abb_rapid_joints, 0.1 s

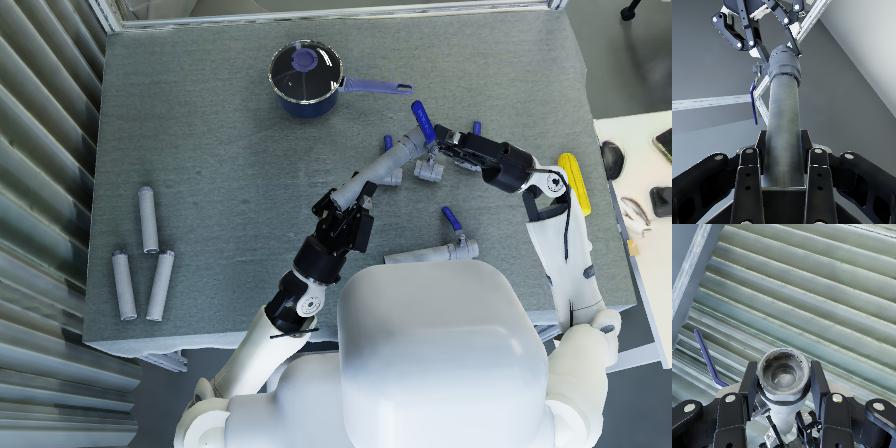R joints -24 -26 12 -93 -41 -8 52, 437 -123 422, 32 88 36, 40 21 -89, 43. L joints -4 9 -36 -123 142 -4 -5, 361 -4 415, 69 -54 48, 72 45 -53, 33. Camera -6 54 1277, 33 -1 -94, -7 -100 -1
T_ROB_R: MoveAbsJ [-23.6,-25.8,12.1,-93.0,-40.6,-7.6,52.2], vmax, fine, tool0;
T_ROB_R: g_MoveTo 42.8;
T_ROB_L: MoveAbsJ [-4.1,8.7,-36.3,-122.7,141.6,-4.4,-5.0], vmax, fine, tool0;
T_ROB_L: g_MoveTo 33.2;

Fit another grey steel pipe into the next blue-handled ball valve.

T_ROB_R: MoveAbsJ [-21.1,-28.6,12.2,-95.7,-42.8,-2.1,51.6], vmax, fine, tool0;
T_ROB_R: g_MoveTo 0.0;
T_ROB_L: MoveAbsJ [-4.4,11.6,-38.1,-120.5,133.6,-1.2,-7.9], vmax, fine, tool0;
T_ROB_L: g_MoveTo 0.0;
